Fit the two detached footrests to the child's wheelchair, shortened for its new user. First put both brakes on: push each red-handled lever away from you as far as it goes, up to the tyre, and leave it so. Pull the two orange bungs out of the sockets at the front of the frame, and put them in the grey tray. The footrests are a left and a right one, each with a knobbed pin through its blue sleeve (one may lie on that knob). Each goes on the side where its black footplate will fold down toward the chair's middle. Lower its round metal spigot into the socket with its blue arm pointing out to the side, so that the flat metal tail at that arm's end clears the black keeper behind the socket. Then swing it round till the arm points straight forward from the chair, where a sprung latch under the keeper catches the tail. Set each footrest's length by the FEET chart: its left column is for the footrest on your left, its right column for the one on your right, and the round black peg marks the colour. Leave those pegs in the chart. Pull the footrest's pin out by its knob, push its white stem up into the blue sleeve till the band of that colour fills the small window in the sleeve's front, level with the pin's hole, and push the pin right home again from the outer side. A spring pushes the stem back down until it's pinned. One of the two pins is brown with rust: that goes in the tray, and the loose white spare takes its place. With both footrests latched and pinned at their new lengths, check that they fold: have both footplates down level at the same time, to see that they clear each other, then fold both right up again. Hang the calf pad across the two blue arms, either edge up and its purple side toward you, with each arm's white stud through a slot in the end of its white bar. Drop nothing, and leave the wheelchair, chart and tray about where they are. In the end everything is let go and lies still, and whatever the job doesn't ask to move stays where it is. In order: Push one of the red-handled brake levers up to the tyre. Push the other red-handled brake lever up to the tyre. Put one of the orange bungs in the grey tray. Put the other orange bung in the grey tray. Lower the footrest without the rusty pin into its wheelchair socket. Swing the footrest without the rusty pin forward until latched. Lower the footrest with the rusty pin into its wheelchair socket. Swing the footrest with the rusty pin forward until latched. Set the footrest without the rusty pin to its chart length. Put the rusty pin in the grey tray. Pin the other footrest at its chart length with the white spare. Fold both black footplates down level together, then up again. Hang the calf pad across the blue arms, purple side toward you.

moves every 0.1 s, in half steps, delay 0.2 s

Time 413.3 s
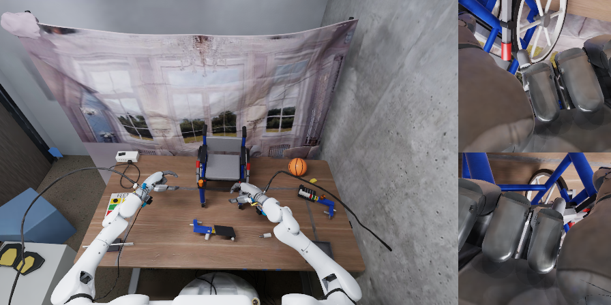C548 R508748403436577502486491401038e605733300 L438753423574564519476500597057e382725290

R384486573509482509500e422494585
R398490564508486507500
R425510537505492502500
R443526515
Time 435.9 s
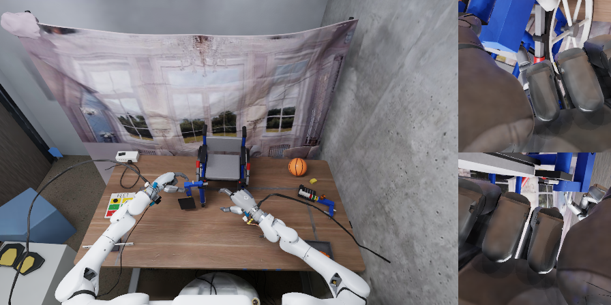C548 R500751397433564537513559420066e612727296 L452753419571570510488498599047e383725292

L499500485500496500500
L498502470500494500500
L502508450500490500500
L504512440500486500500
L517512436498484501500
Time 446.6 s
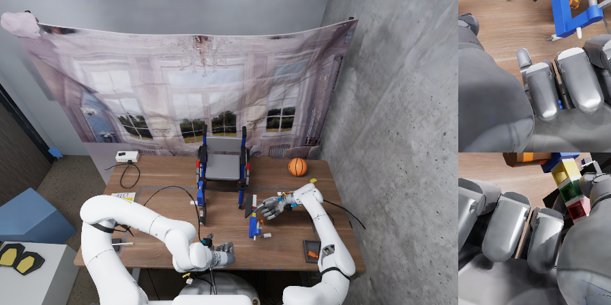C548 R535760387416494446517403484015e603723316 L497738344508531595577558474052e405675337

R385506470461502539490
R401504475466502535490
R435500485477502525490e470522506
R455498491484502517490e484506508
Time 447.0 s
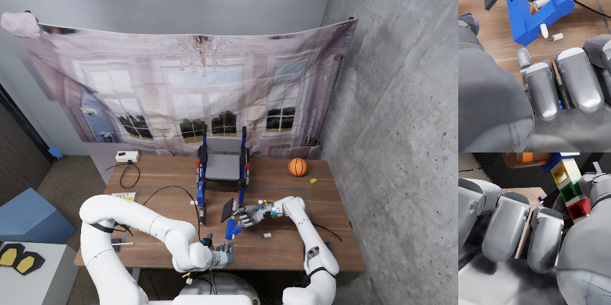C548 R510759381422457455544411510015e593732318 L496738344508531595577558475052e405674337

R482504495494500505490
R494502496
R498496501
R500494500
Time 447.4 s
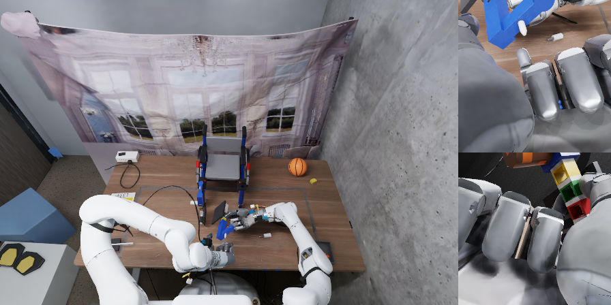C548 R502760379426446460552416518015e589735318 L496738344508531595577558475052e405674336

R499492498
R499494498
R499494498
hold
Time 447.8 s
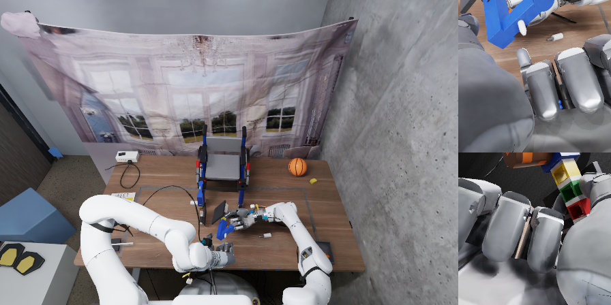C548 R502760379426445460552417518015e589735318 L496738344508531595577558475052e405674336

hold
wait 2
L504514503
L505528506499502498500
L509548509
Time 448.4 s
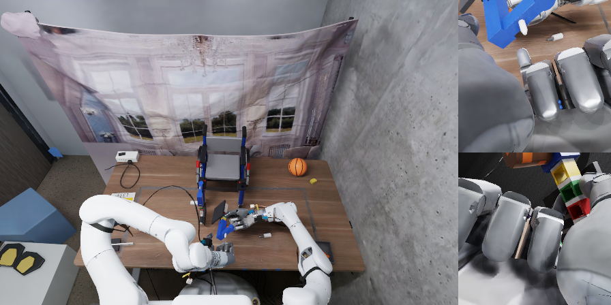C548 R502759379427445460553417518015e589735318 L497738345508531595577558475052e404675337

L509560513496502497500
L508550521
L503536523
L501520529
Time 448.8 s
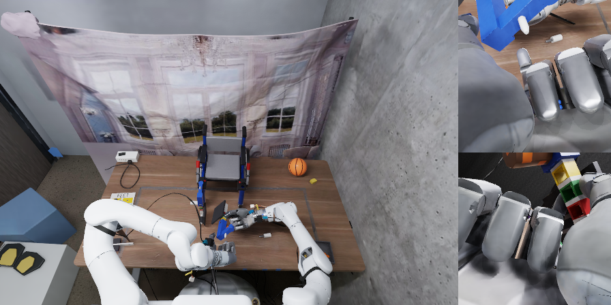C548 R502759379427445460553417518015e589735318 L499746348510530595578557474052e404683337

L500514527
L501508515498498501460
L501502506500498500460
L500500500500500500476
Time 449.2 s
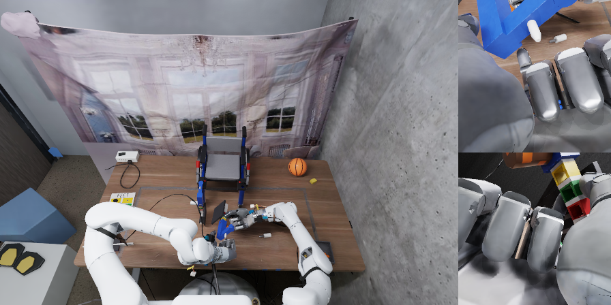C548 R502759379427445460553417518015e589735318 L499750353510531594578557473039e403687336

L500500500500500500481
L500500500500500500481
L500500500500500500481
hold
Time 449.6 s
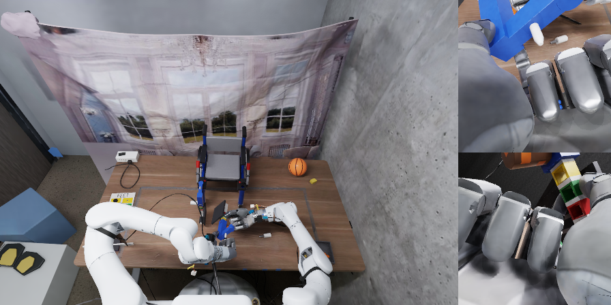C548 R502759379427445460553417518015e589735318 L499750353510531595578557473023e403687336

hold
hold
hold
R500502500500500500523
R500502500500500500523
R500502500500500500517
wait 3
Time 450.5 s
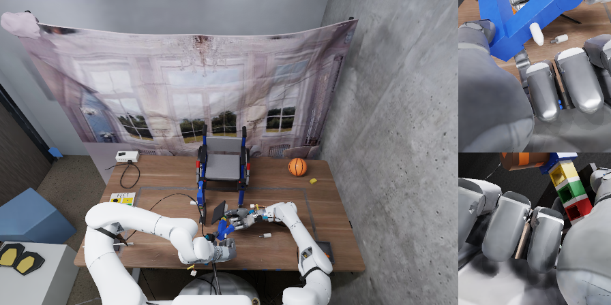C548 R502759379427445460553417518033e589735318 L499750353510532594578557473023e403687336

hold
R515510499
R531518496
R559522493504506498500
R575524490509512496500
R569498486522528489509e587494406 L511496499495492494490
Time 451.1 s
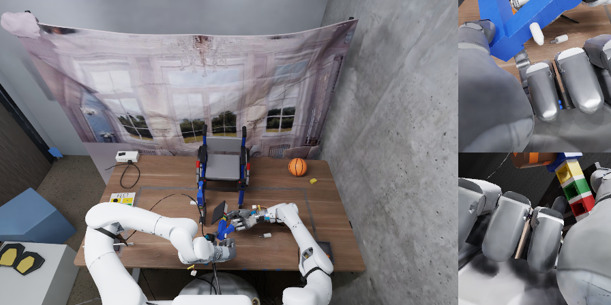C548 R506761379427445460553417517033e592735316 L499750353510531594578557473023e403687336

R553468485533542486509e601490365 L519492497489482487490
R548458474539544483511 L532484497480468478490
R543464470539544483507 L542480495475458472490
R541474471537544484510 L548476503473452469490
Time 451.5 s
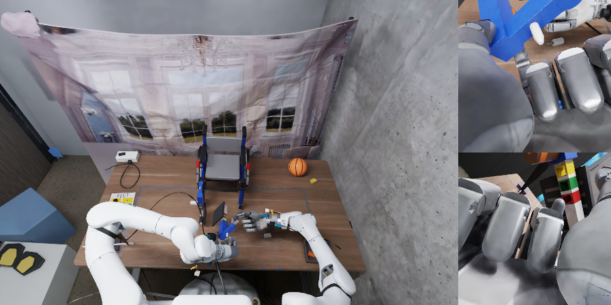C548 R518758379415457470548413490042e606733299 L502749353503537593583550477023e404687337

R540480472536544487507 L548478507471452468490
R539488470534544488510 L547482519471452468490
R539492470533544486507 L549484527471452468490
R540498472536544487510 L547488537471452468490
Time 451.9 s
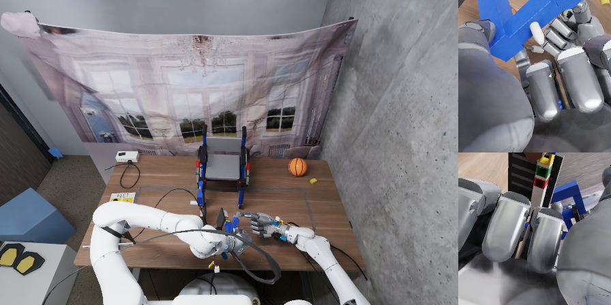C548 R526752376404473490529417453054e615731271 L511745353484555582596528500023e408690338

R539502474536546487507 L546490544471452468490
R539512476535548489507 L544492557471450468490e519520506
R537516475535546489500 L545494565471452468490e521518507
R533526477533544490500 L545498578471452468490
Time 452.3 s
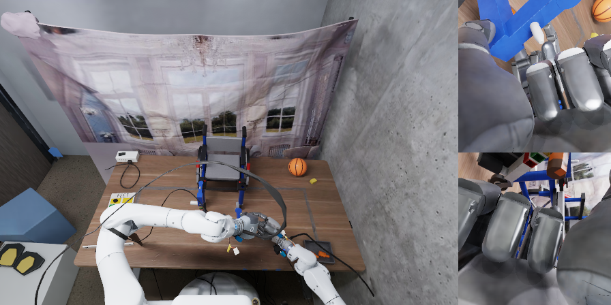C548 R535752373403483516500432427064e610733247 L520742361474575561595509530023e411696340

R531528480531542491500 L545502587471452468490
R524530486524534495500 L544502599471452468490
R517524489516524497500 L543504606471452468490
R510512497508512498500 L543506619471452468490
